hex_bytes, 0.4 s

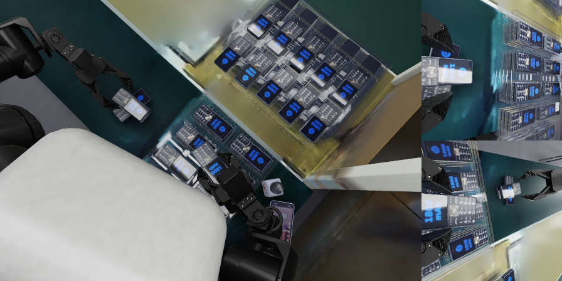R 0 718 64, -43 69 58, 80 0 60, 55. L -278 812 278, 56 70 -43, -61 0 -79, 64. Camera 891, 0 99 17, 100 0 0

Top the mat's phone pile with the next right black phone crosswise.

7F18058028008008008FE82A7E58238008008004CD
